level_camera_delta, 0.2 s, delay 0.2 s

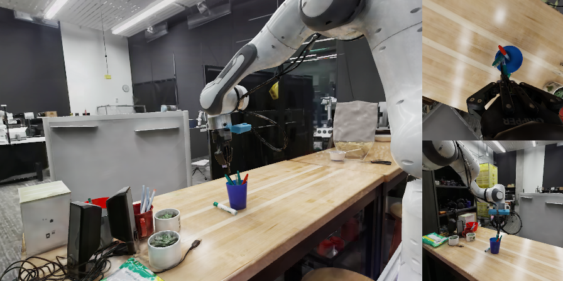R 53 221 859, 11 99 -4, -44 1 -90, 5. Camera 358, 0 12 99, 100 4 0

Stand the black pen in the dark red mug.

R480419502498498502495
